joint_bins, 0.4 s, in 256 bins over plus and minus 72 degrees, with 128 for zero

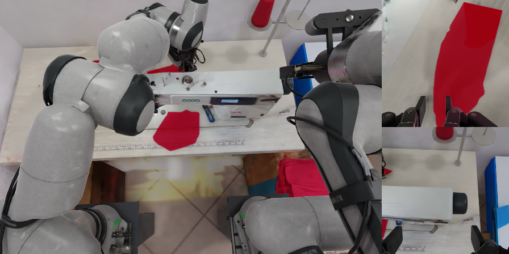R joints -1 -63 -9 -162 -7 127 -6, 353 -333 399, 48 -2 -88, 3 -100 4, 89. L joints -29 53 1 -76 5 119 -151, 617 -34 21, -11 16 -98, 87 49 -2, 30. Camera 47 -31 896, 33 -3 -94, -6 -100 1

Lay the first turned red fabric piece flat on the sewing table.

128 128 128 128 128 128 128 254 128 128 129 128 127 128 128 86
